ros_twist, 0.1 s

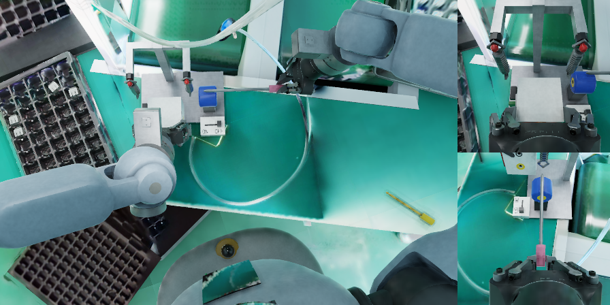R 427 -228 133, 11 36 -93, 96 -29 0, 15. L 438 29 128, 49 -15 -86, -30 -95 0, 72. Camera 154 -17 1129, 17 -6 -98, -33 -94 0

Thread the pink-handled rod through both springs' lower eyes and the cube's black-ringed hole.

right_twist: {linear: {x: 0.000, y: -0.003, z: -0.001}, angular: {x: 0.00, y: 0.00, z: 0.00}}
right_gripper: {position: 0.000}
left_twist: {linear: {x: 0.064, y: -0.025, z: 0.000}, angular: {x: 0.00, y: 0.00, z: 0.00}}
left_gripper: {position: 0.060}
